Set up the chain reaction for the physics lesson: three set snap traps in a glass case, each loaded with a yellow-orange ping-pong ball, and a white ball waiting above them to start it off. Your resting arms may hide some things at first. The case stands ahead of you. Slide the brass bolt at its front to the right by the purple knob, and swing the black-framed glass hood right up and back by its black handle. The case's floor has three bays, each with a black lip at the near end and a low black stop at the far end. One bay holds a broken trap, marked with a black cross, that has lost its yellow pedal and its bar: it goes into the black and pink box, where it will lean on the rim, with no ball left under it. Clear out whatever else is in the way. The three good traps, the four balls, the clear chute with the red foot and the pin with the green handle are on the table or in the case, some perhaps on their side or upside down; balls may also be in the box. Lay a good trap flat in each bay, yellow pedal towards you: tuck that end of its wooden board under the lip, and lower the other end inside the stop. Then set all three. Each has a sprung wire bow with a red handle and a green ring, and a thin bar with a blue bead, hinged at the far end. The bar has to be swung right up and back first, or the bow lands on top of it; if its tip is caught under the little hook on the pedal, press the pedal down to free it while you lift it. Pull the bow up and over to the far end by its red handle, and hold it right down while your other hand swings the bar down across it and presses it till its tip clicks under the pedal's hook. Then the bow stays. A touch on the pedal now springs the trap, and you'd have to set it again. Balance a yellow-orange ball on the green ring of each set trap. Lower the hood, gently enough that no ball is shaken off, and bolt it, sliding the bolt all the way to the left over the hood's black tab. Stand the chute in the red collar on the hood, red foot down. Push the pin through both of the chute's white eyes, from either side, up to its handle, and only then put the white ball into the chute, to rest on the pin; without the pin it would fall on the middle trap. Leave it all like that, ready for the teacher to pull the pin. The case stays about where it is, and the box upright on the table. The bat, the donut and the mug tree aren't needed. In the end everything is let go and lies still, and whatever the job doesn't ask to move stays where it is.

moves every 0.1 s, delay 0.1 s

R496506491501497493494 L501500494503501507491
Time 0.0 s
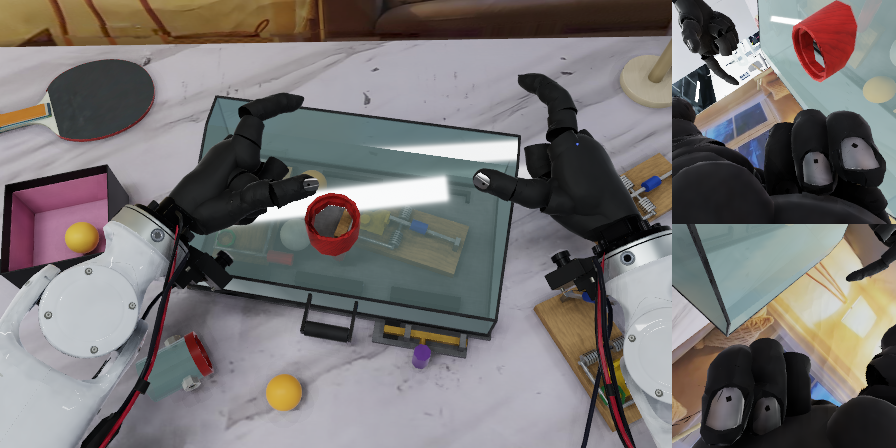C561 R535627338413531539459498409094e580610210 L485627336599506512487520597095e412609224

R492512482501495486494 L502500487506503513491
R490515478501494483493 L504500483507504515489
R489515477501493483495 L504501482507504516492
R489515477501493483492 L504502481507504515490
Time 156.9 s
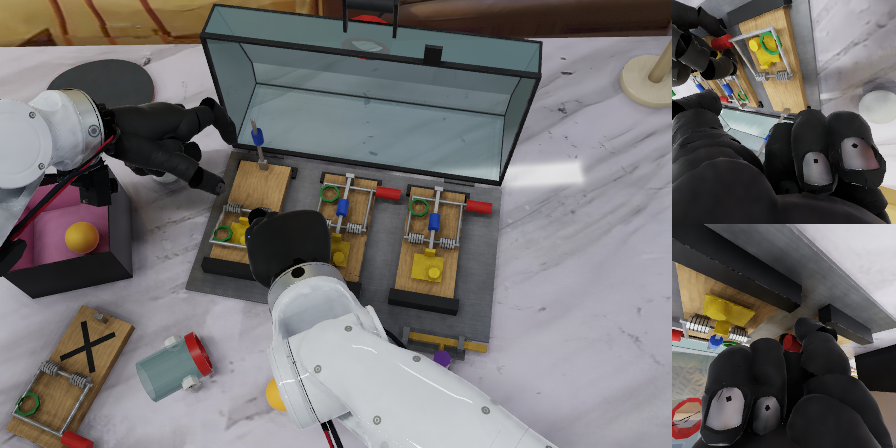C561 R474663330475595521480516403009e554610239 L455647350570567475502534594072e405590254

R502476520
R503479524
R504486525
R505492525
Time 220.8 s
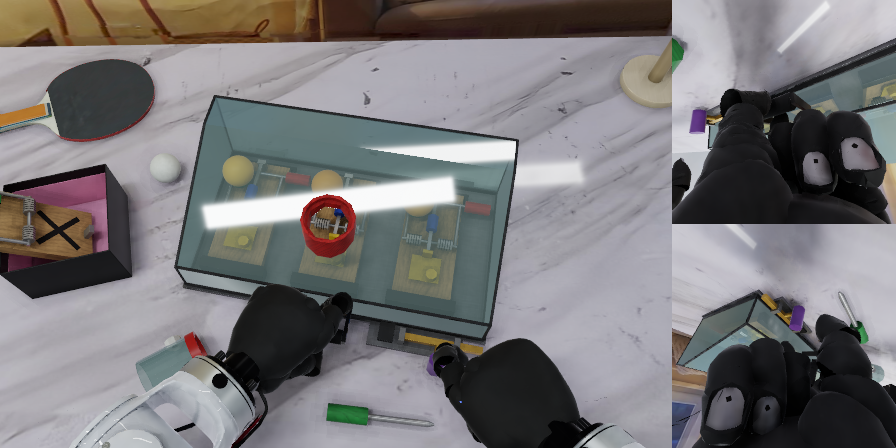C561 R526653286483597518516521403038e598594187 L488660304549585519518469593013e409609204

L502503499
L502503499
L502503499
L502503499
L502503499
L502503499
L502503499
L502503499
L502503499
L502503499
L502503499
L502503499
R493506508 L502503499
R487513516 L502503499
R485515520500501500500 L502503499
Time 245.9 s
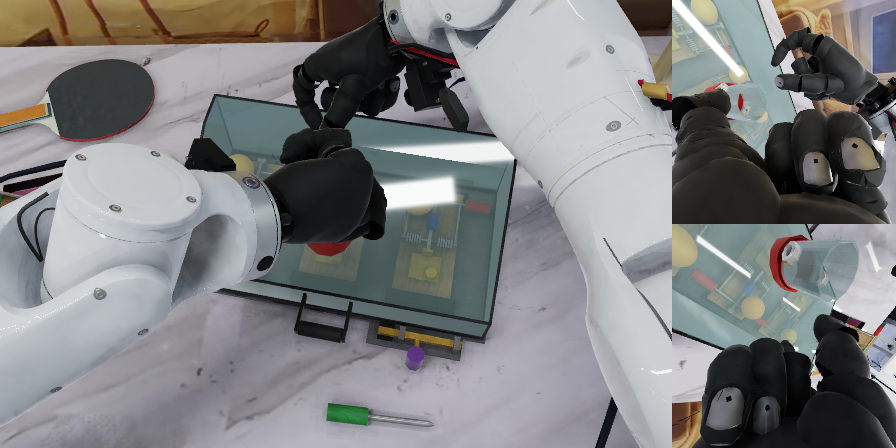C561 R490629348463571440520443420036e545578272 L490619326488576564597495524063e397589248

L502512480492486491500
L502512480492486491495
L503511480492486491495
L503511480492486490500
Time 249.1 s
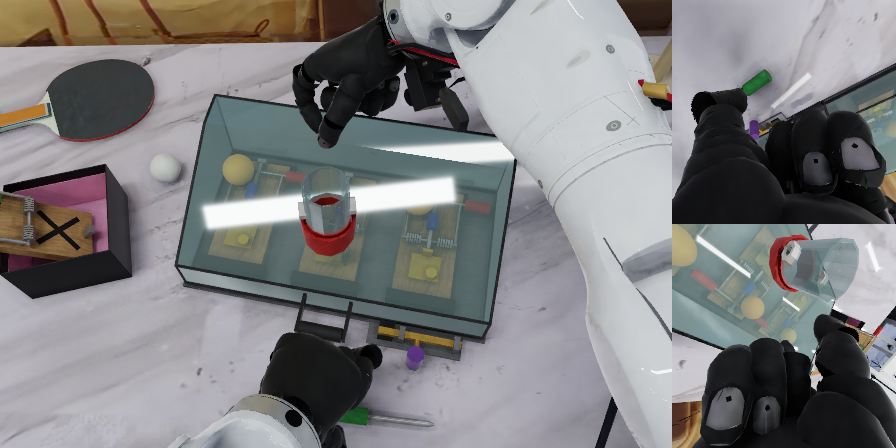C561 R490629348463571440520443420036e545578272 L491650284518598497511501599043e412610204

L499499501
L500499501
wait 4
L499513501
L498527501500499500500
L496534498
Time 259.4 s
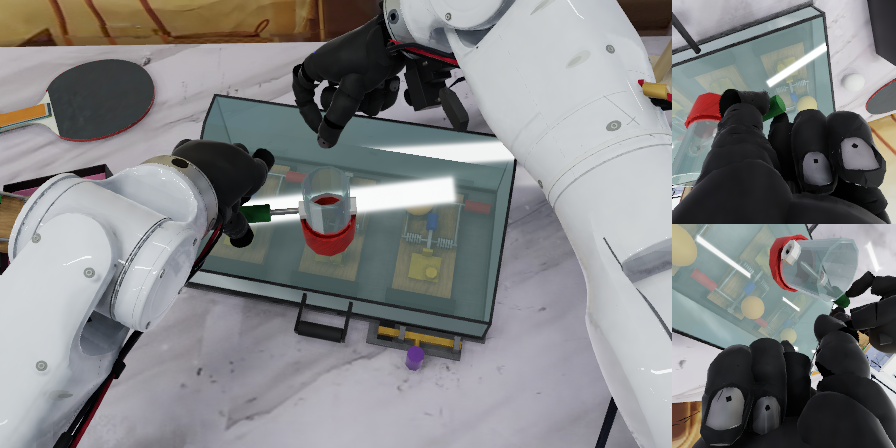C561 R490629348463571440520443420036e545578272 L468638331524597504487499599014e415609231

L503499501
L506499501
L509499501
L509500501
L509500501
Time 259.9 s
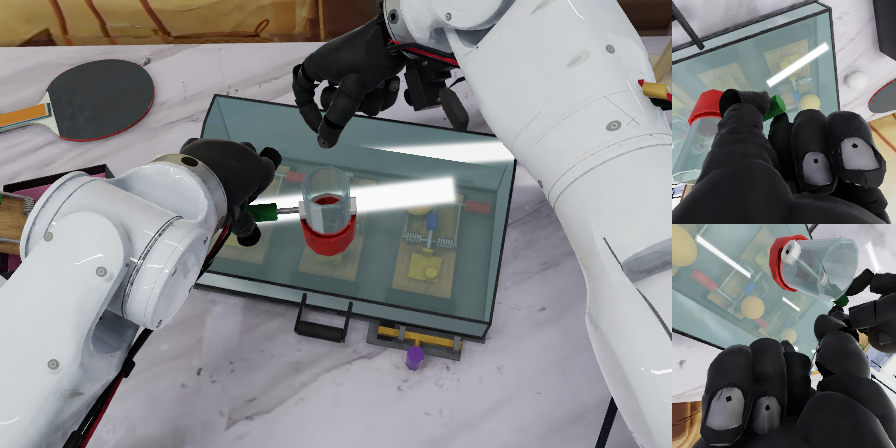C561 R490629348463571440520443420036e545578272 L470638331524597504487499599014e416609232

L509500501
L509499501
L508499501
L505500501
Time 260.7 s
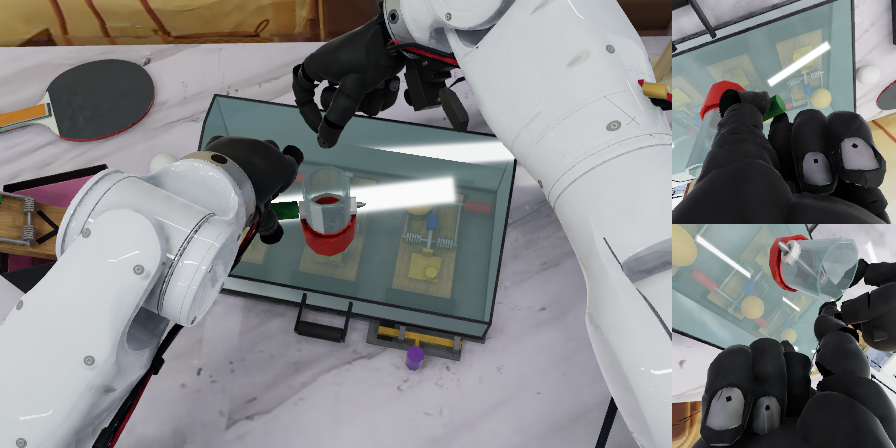C561 R490629348463571440520443420036e545578272 L476638332524597504487499599014e420610233

hold
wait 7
R514501495502500500500
R529502491504500500500 L502500500
R530505492504501500500 L502500500
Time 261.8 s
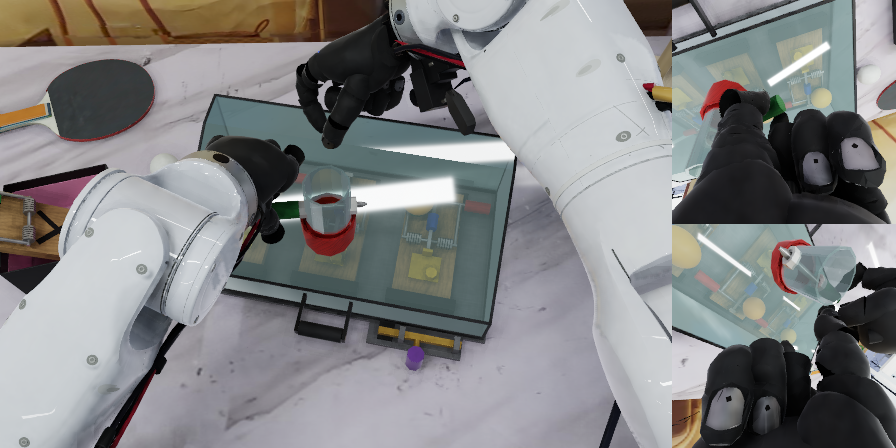C561 R493628347464572441520445419036e548581270 L476638332524597504487499599014e420610234

R528505491504500500500 L502500499500501500522
R531502489505499500500 L502499499500501500522
R529503491504500499500 L502499499500501500513
R529504490504500500500 L494490501
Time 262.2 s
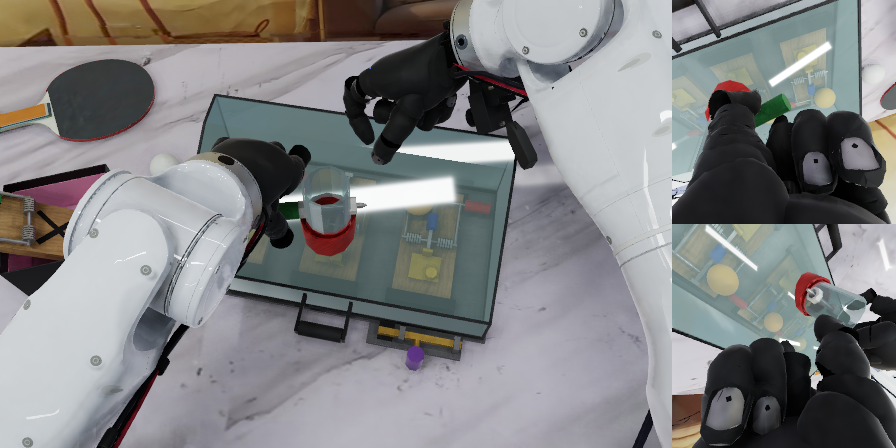C561 R505629343464576446520450416036e558591263 L477638331524597503488500599028e420610234

R531503489505500500500 L490482500
R530504491504501499500 L490482501
R514502495e516503492 L486478500
R503501498e509499499 L482471499
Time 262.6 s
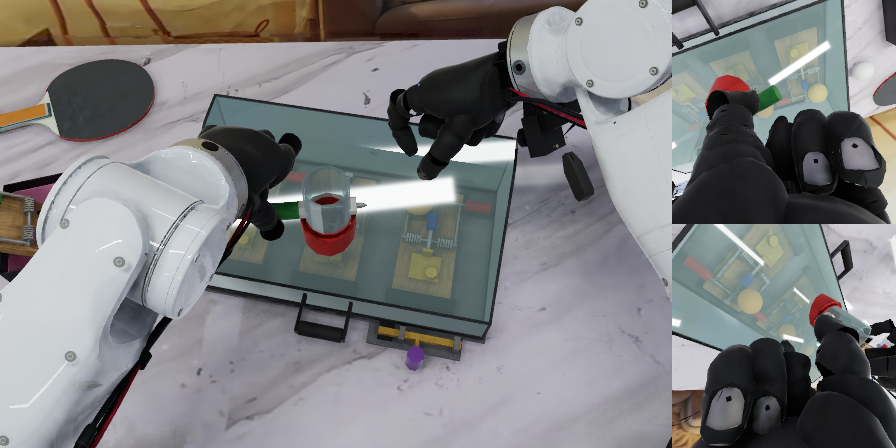C561 R515630340464579451520455413036e565596257 L474632331524597503488500599029e419609235

L485477501
L481488510500494502505
L474495515498488504505
L470498522498485505509
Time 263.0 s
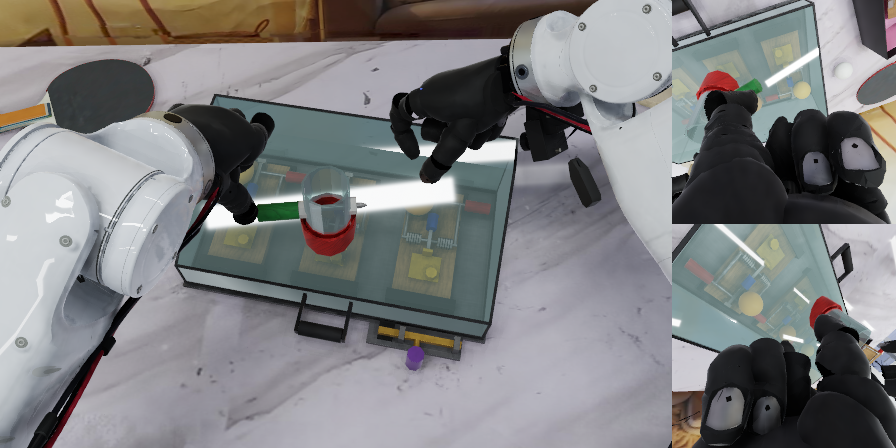C561 R516631339464579451520455413036e567595257 L467625333522597504482500598032e417607237

L472503524498485504507
L478504519498488503500
L478504519498488503507
L474504522497487504507
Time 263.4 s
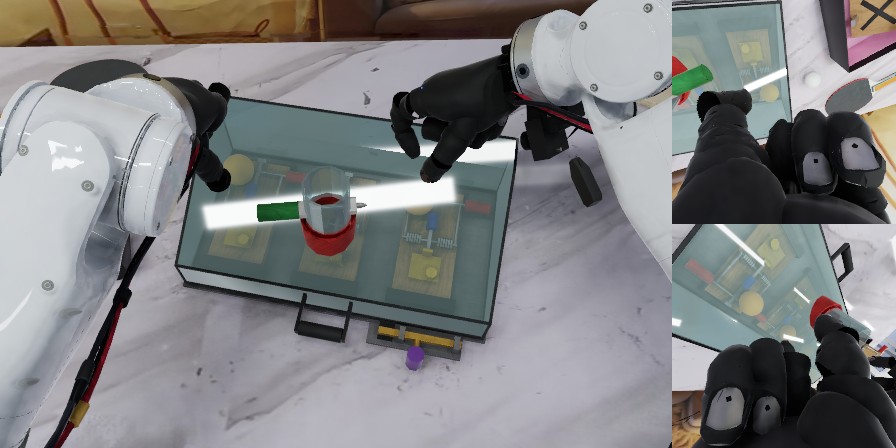C561 R516630339464579451519455413036e567595257 L457626341516599505464501593040e419605243

L477504519497489504500
L477503520498488504507
Re505497501 L475505522498486504507
Re506497501 L478504518498488503500
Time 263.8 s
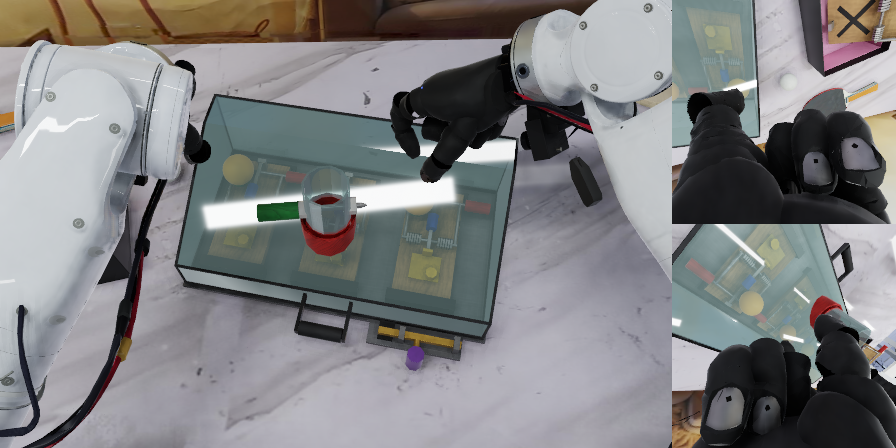C561 R516630339464579451520455413036e567595257 L448628350509599504447501585049e423602250

L478505518497489503507
L474508521497487504507
L477507519498488504500
L484516514498491503500
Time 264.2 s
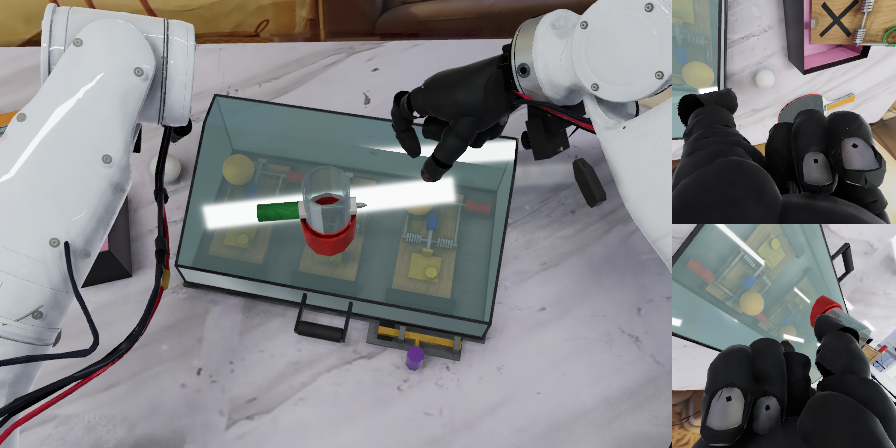C561 R516630339464579451519455413036e568595257 L439631358504600502433501575056e427598258

L487526512498492502500
L487531509498493502500
L491519505499496501500
L495515501
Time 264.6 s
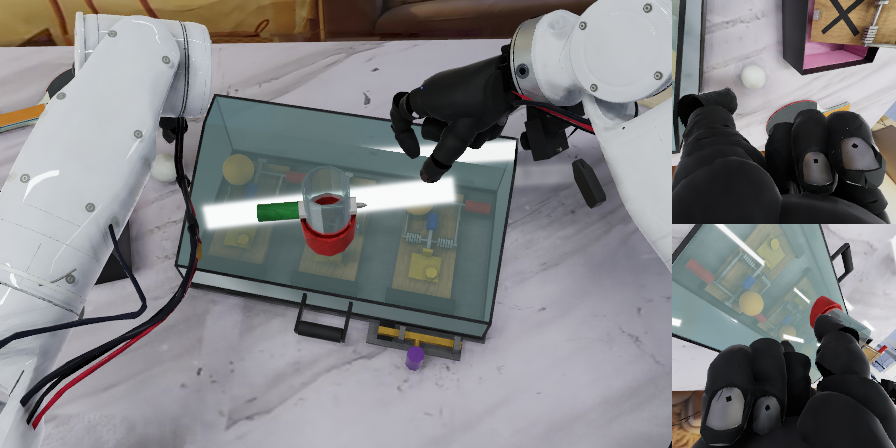C561 R516630339464579451519455413037e568595257 L434640363501600501426500568056e431595262

L498516501
L499519499499499500500
L498517498
L498513498
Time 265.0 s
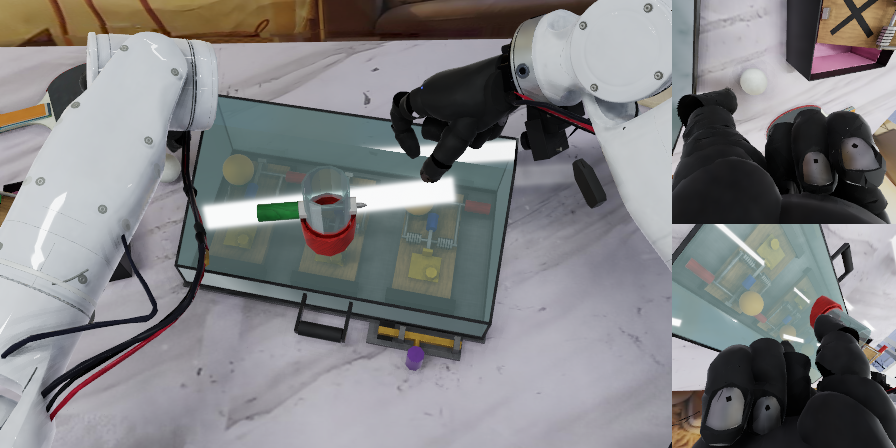C561 R516630339464579451519455413037e568595257 L434646363500600501426500567056e433595262

L498510498
L499510498
L498509499
L498509499
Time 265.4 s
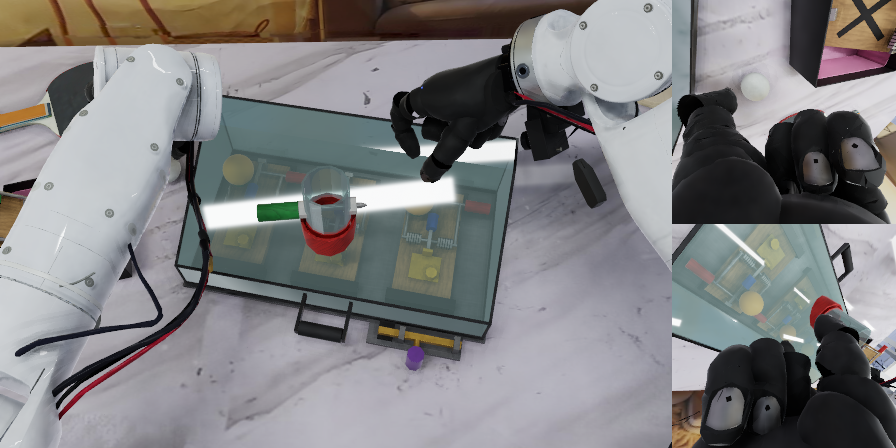C561 R516630339464579451519455413037e568595257 L434650363500600501426500567056e434596262

L498509499499499500500
L499506499
L499502499
hold
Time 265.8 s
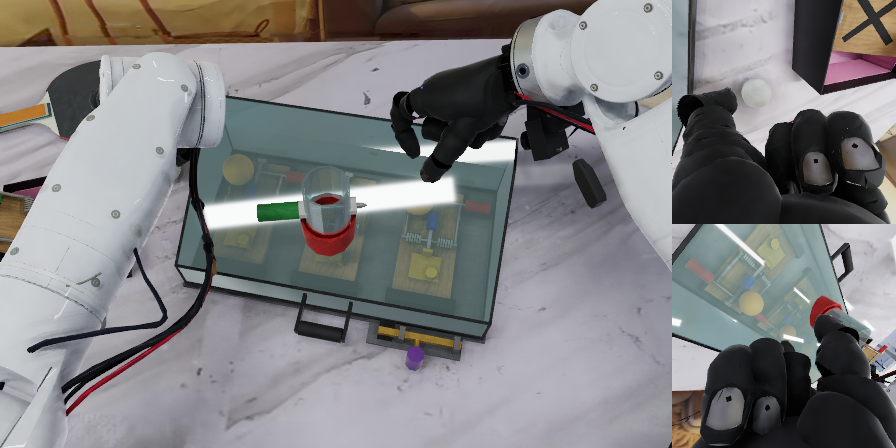C561 R516630339464579451519455413037e568595257 L434652363500600499425500567056e435596262

hold
L498500500
L498500500
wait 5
L499511501
L499520502
L500522500
L501514501
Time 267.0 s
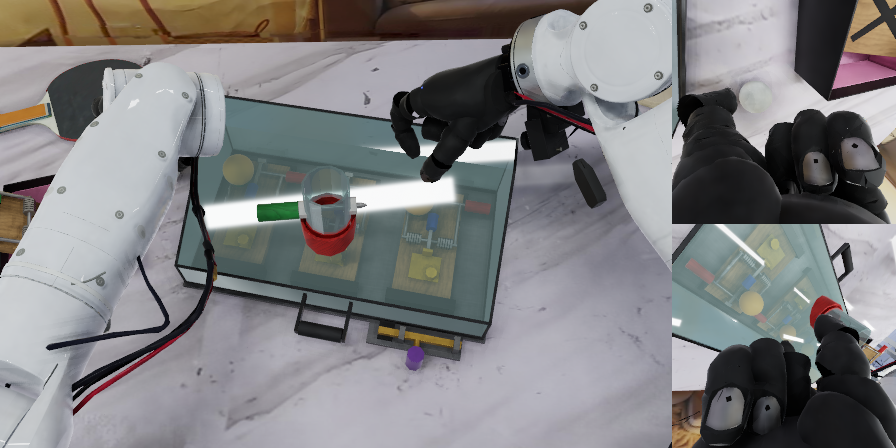C561 R516630339464579451519455413037e568595257 L433657364500600500425500566056e436595262

L501511501
L502510501
L501509500
L501508500
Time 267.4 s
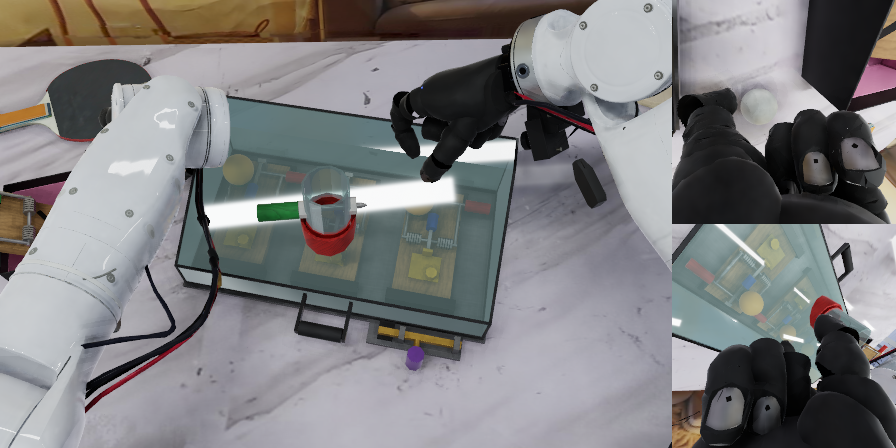C561 R516630339464579451519455413037e568595257 L433662364500600500425500566056e438594263

L501507501
L502505500
L502504500
L501506501
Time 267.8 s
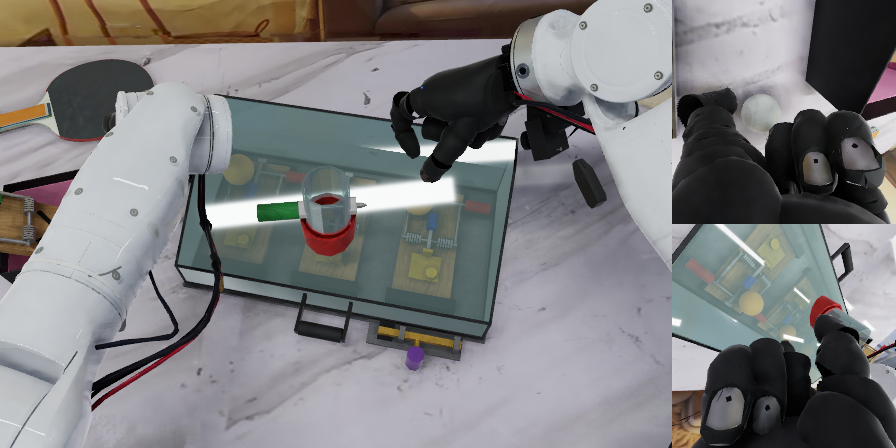C561 R516630339464579451519455413037e568595257 L433665364500600500425500566056e439594264

L501504500500500500495
L501501500500500500495
L502500500500500500492
L502500500500500500492
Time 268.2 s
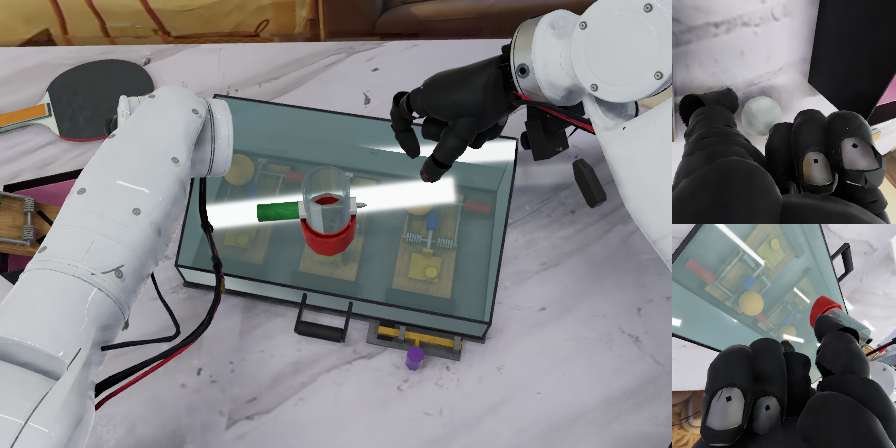C561 R516630339464579451519455413037e568595257 L433666364500600500425500566052e440593264

L501500500500500500492
L501500500500500500492
L501500500500500500492
L501500500500500500492
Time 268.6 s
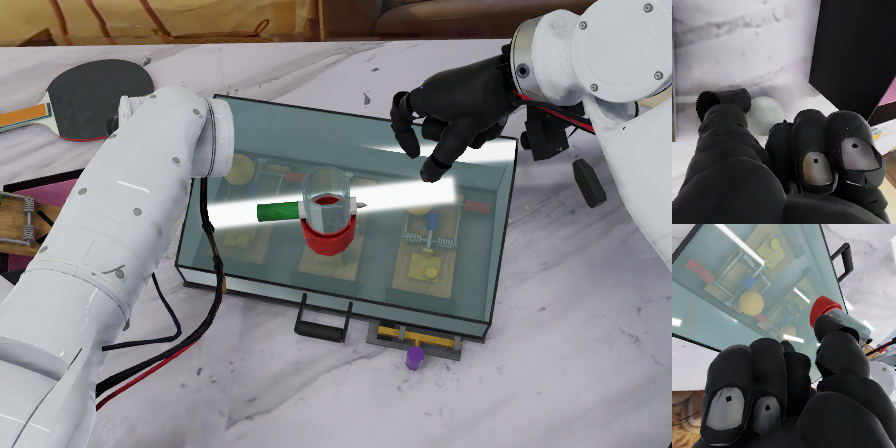C561 R516630339464579451519455413037e568595257 L433666364500600500425500566037e440593264

L500500500500500500492
L500500500500500500492
L500500500500500500495
L500500500500500500495
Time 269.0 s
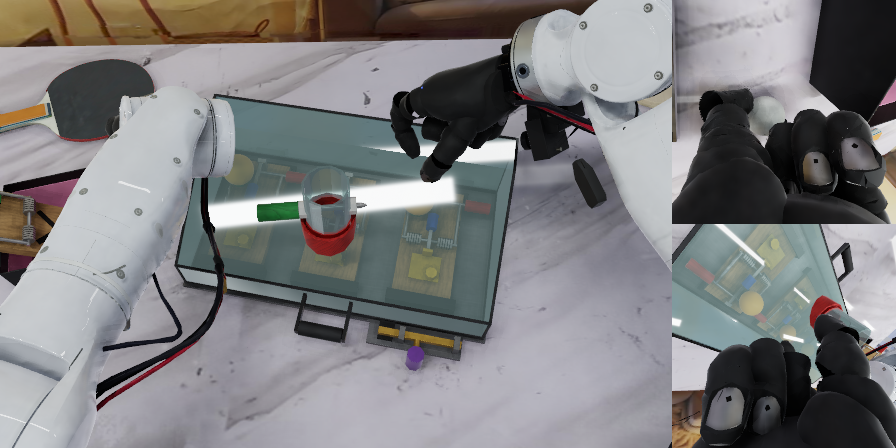C561 R516630339464579451519455413037e568595257 L433666364500600500425500566036e440593264

L500500500500500500506
hold
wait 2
L500482500
L500463500
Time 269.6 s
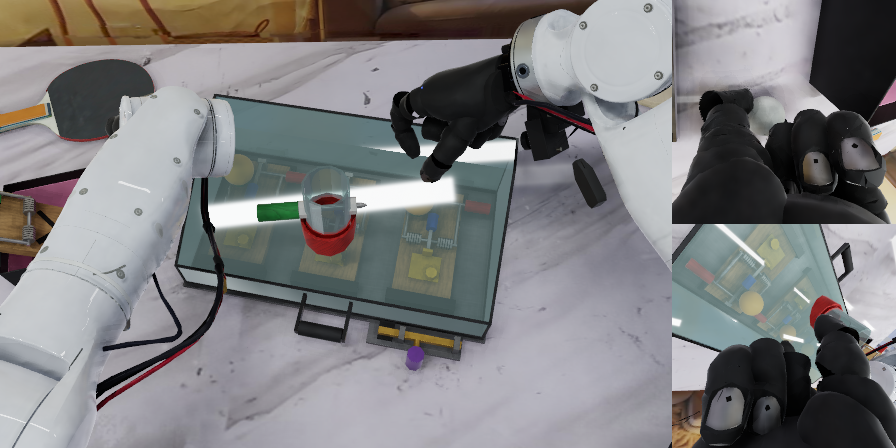C561 R516630339464579451519455413037e568595257 L433665364500600499425501566036e439593264

L503452501502502500500
L507452498502503499500
L514453494503505497500
L518451492504507496500
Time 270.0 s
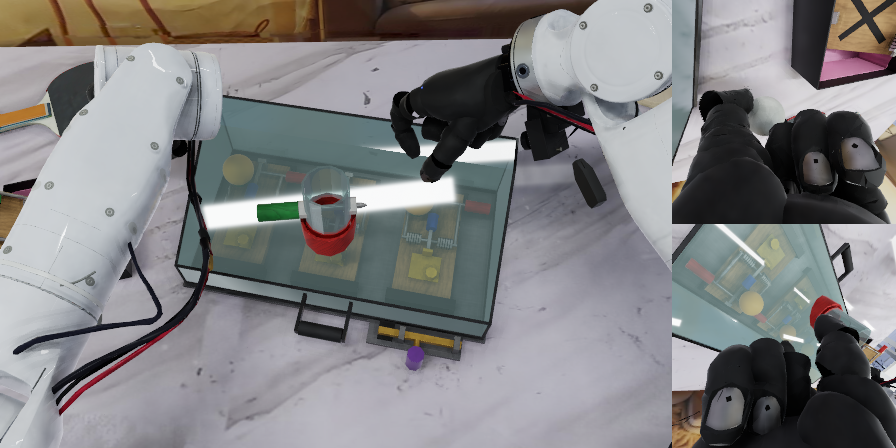C561 R516630339464579451519455413037e568595257 L435647363502600500426501567036e433596261

L523454488504508495500
L527456486505508494500
L533464482505510492500
L538470479506512492500
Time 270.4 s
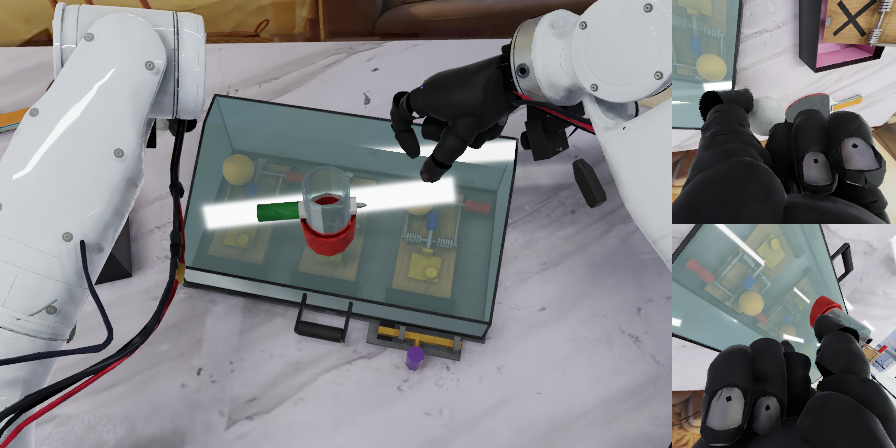C561 R516630339464579451519455413037e568595257 L445628357511599505434503575036e428599257

L536481479505511493500
L533489481504509493500e494509486
L530493482504508494500e495508487
L530493483504509494500
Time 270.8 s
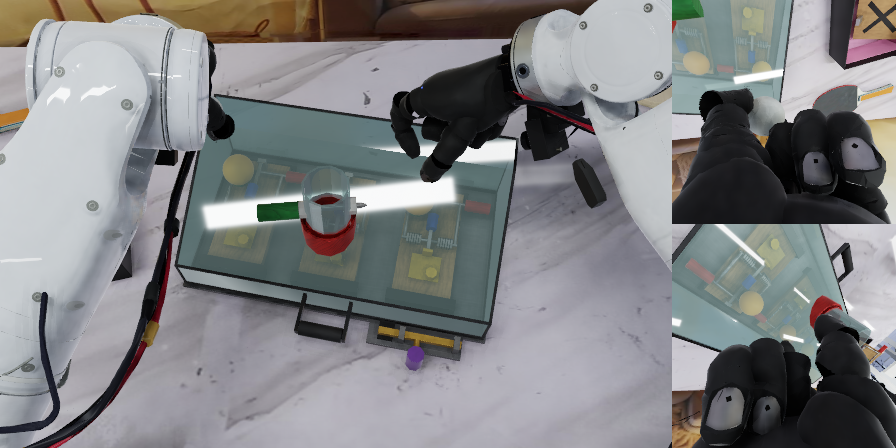C561 R516630339464579451519455413037e568595257 L459621350523597510446504584036e427603251

L532495482504509493500
L531495482504509494500
L532496481504510494500
L532496482504510493500
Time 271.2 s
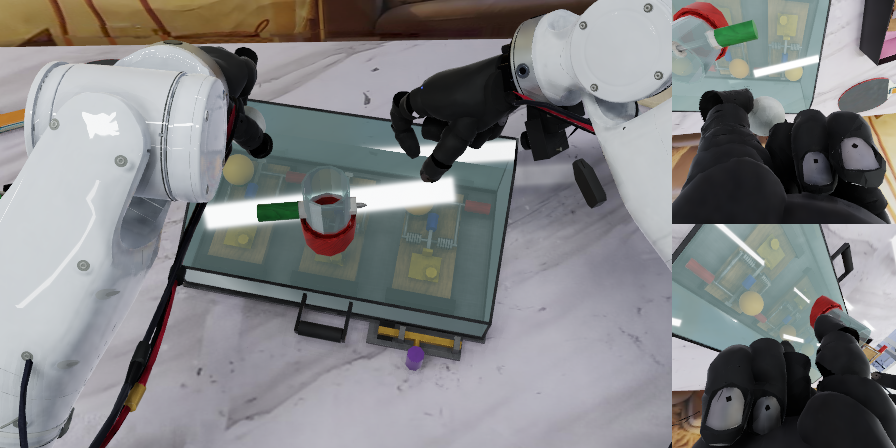C561 R516630339464579451519455413037e568595257 L471618343533594512457503590035e427606246

L529497483503508494500
L519499488502505496500
L517500490502505497500
L516501491502505497500
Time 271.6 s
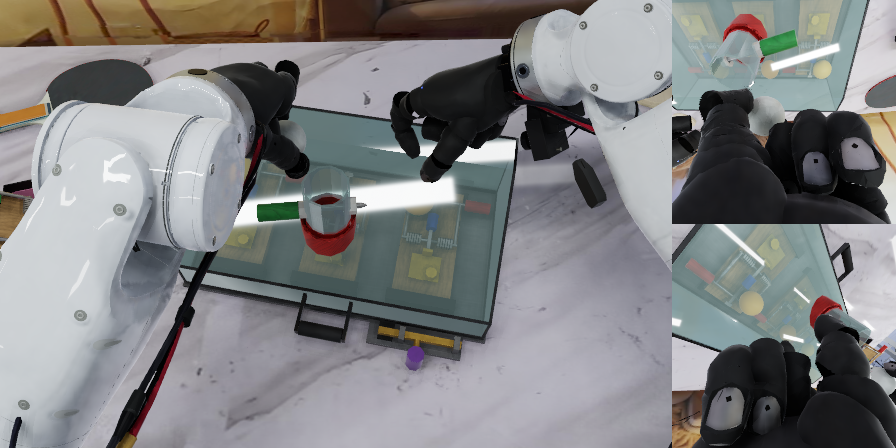C561 R516630339464579451519455413037e568595257 L481617337541591512466502594035e427609241

L515501491502505497500
L512501492502504497500
L510500493501504498500
L509501494501503498500
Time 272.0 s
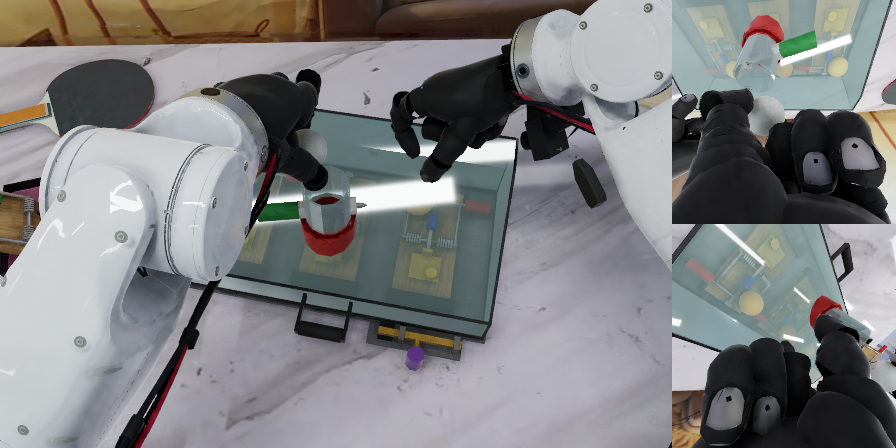C561 R516630339464579451519455413037e568595257 L485617335545588512472501596035e428610238

L508500496501502498500
L508501494500503498500
L508500495501503498500
L506500496
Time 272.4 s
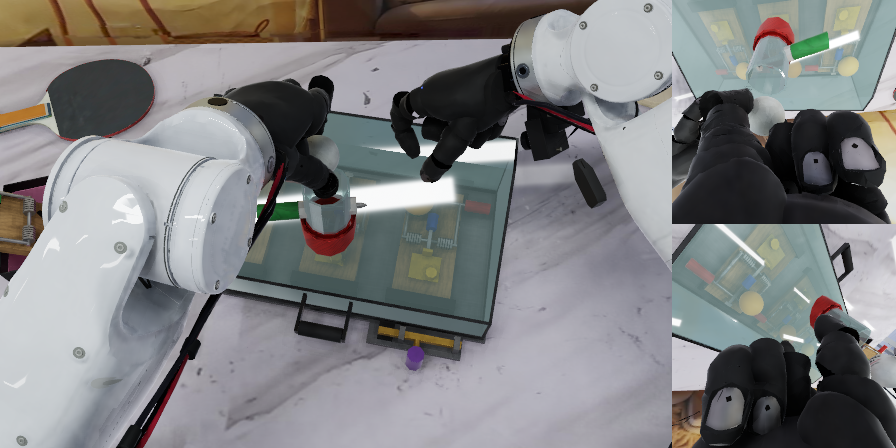C561 R516630339464579451519455413037e568595257 L488617333548587512475500597035e428611237

L504500497
L502500498
hold
hold
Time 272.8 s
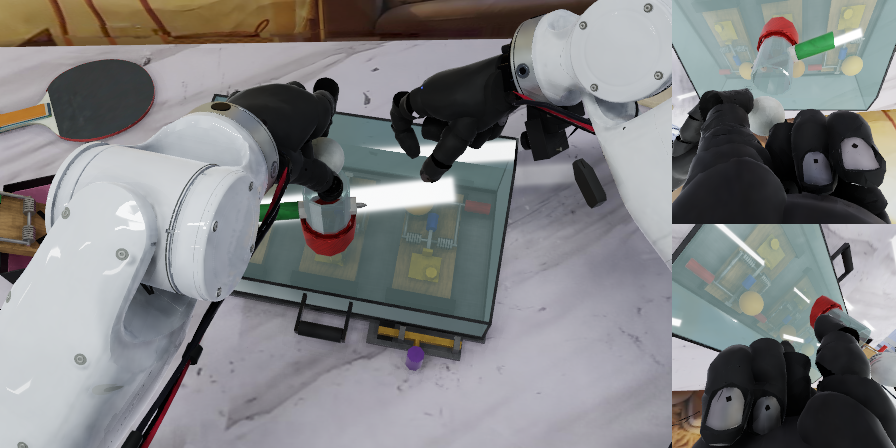C561 R516630339464579451519455413037e568595257 L489617332548587512476500597035e428611236

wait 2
L502507499
L503512499
L502515499
L501513500
L500511500
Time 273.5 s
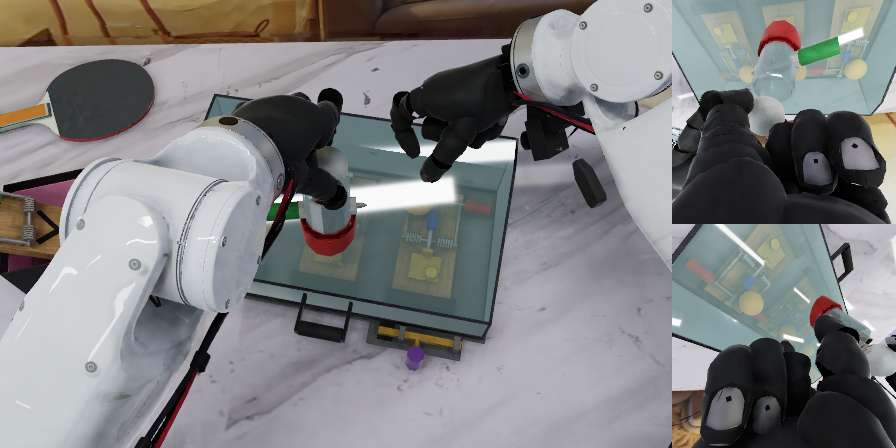C561 R516630339464579451519455413037e568595257 L490620332549587512476500597035e428612234

L500509499
L501509499
L501509499
L500509499
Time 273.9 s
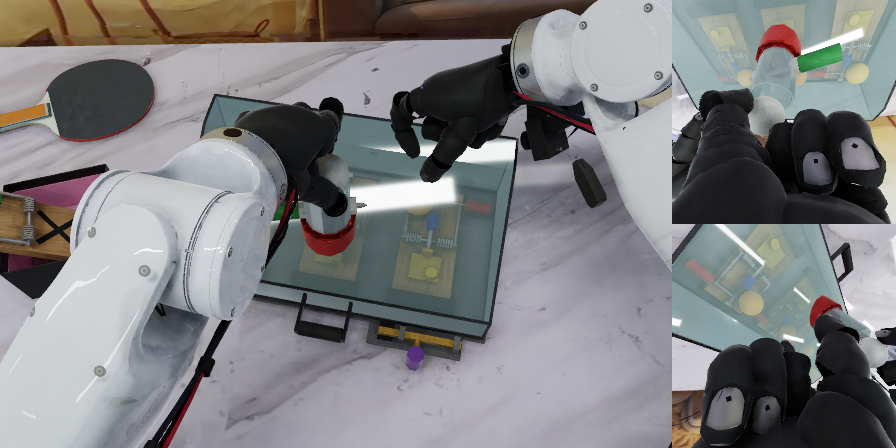C561 R516630339464579451519455413037e568595257 L490623332549587512476500597035e428612233

L500505500
L500503500
hold
hold
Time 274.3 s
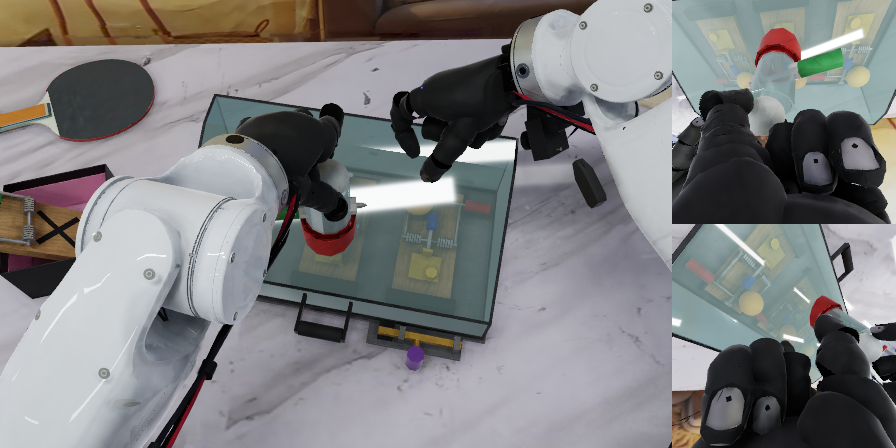C561 R516630339464579451519455413037e569595257 L490625332548587512476500597035e428612232

hold
R511495496 L500501500500501500514
R523490493 L500501500500500500513
R529488492 L499493500500500500515
R529488491 L500484500500500500511
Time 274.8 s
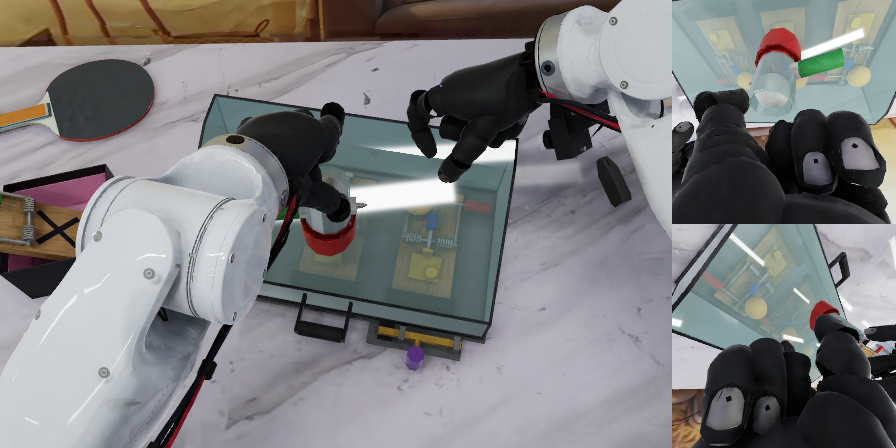C561 R521627337464579451520455413037e572595255 L490625332548587512476500597044e428612232

R528489490 L492477499501500500505
R528489491e526494491 L484476497
R525490492e527492492 L473483494
R525492493 L467489492
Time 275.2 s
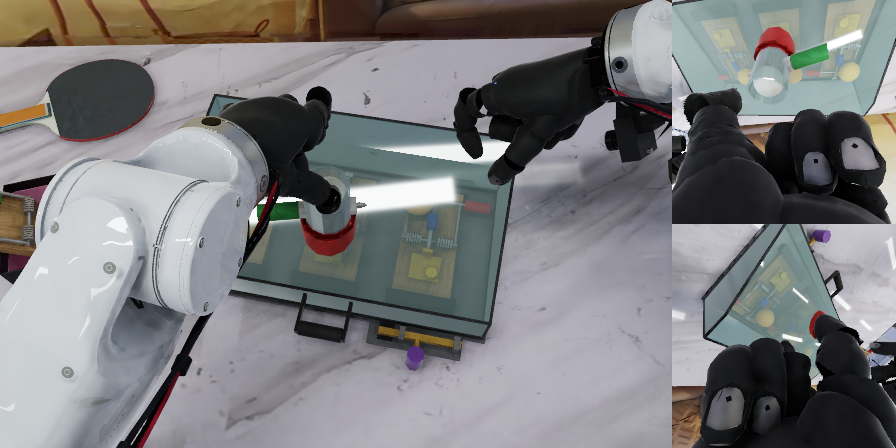C561 R532622333463579451520455413037e580594252 L486618331549587511477500597051e425611233

R518493494 L468495492
R510497497 L468495491
R503500498e510494499 L468495490
Re510493500 L469495492
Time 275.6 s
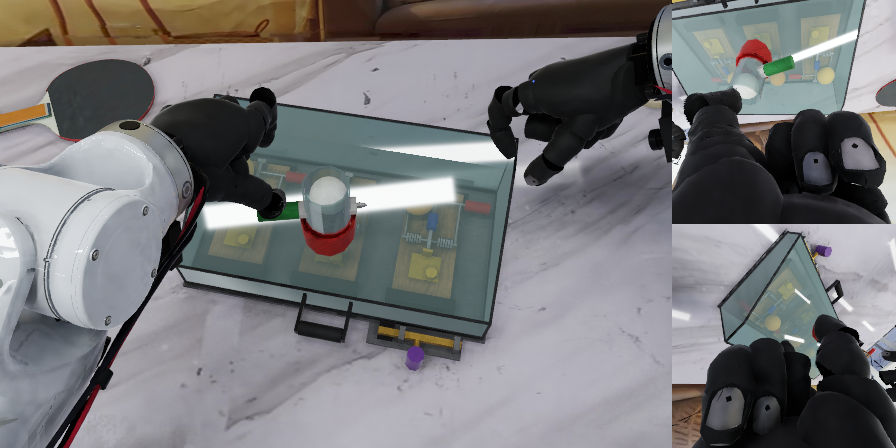C561 R538620331464579451519455413037e585592250 L474615328549586512477500597051e418611229

L481497495
L485498496
L486498495
L485497496
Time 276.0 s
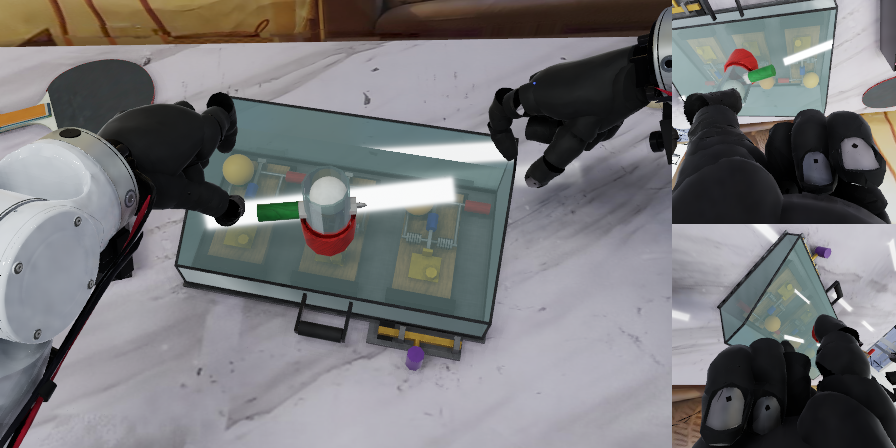C561 R538620331464579451519455413037e588591249 L466614326549587512476500597051e413610225

Re507494501 L488497496
Re508493501 L490497497
L491498497
L492498498
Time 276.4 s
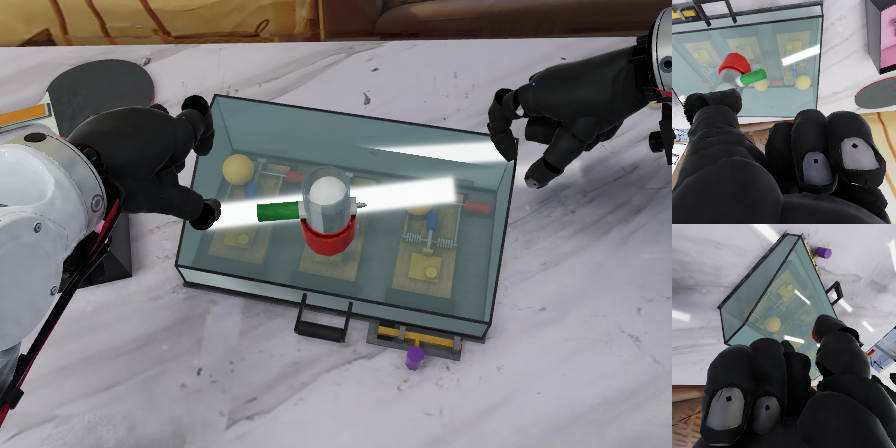C561 R538620331464579451519455413037e589589249 L461613324549587512476500597051e411609222

L493498498
L493498498
L494498498
L497499499
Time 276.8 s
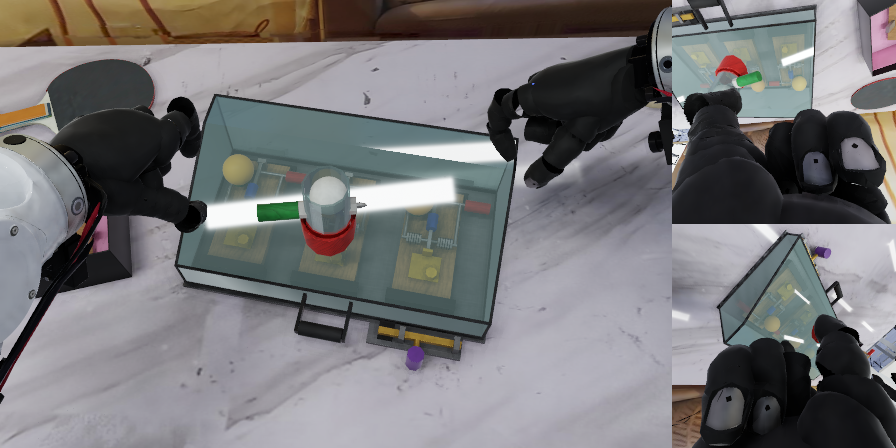C561 R538620331464579451519455413037e589589249 L458613324548587512476500597051e409609221

Re505495501
Re504495501
hold
hold
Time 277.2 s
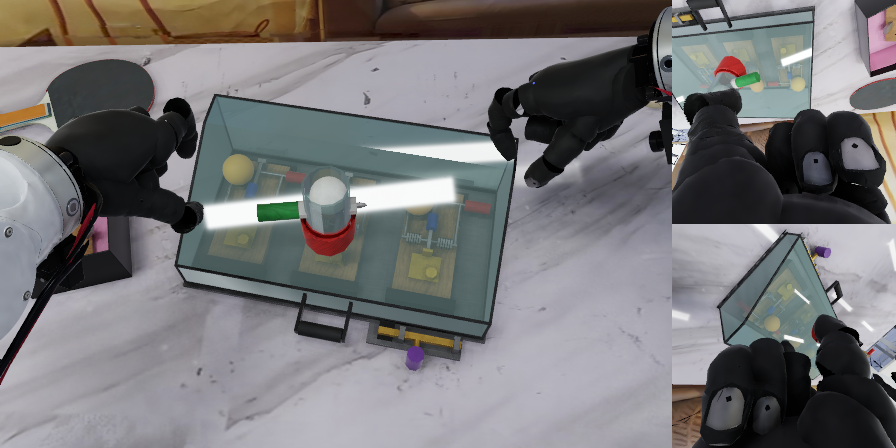C561 R538620331464579451519455413037e591588249 L458613324548587512476500597051e409609221

hold
hold
hold
hold
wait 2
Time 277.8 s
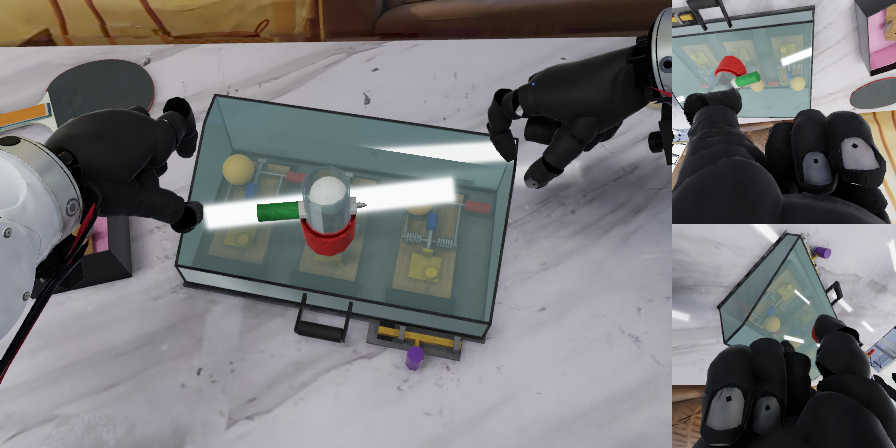C561 R538620331464579451519455413037e591588249 L458613324548587512476500597051e409609221

hold
hold
hold
hold
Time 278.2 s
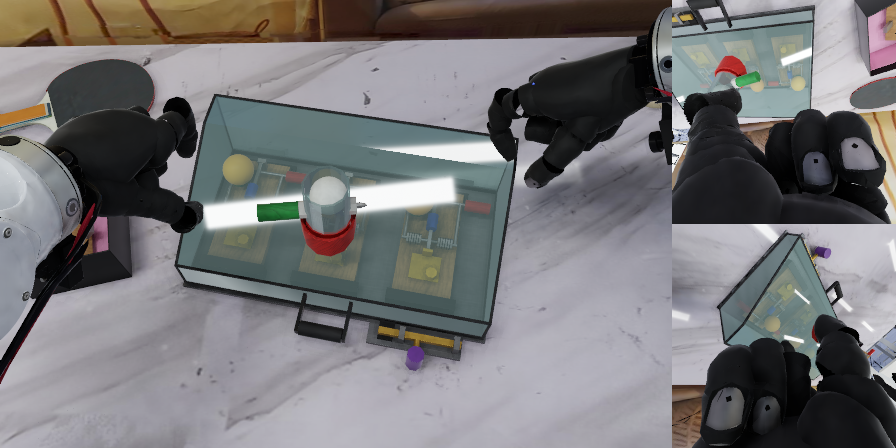C561 R538620331464579451519455413037e591588249 L458613323548587512476500597051e409609221

hold
hold
hold
hold
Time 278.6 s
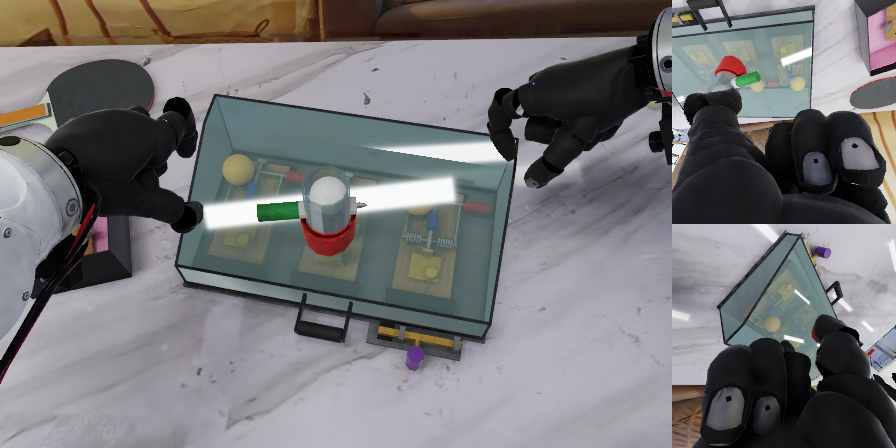C561 R538620331464579451519455413037e591588249 L458613323548587512476500597051e409609221

hold
hold
hold
hold
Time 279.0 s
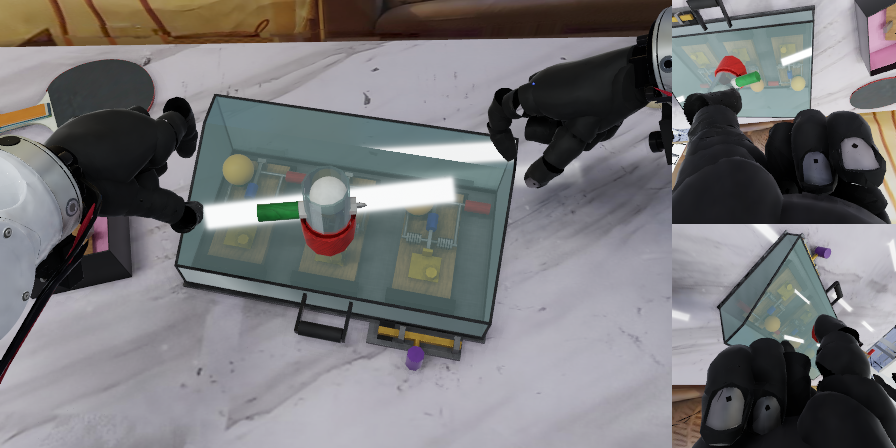C561 R538620331464579451519455413037e591588249 L458613323548587512476500597051e409609221

done
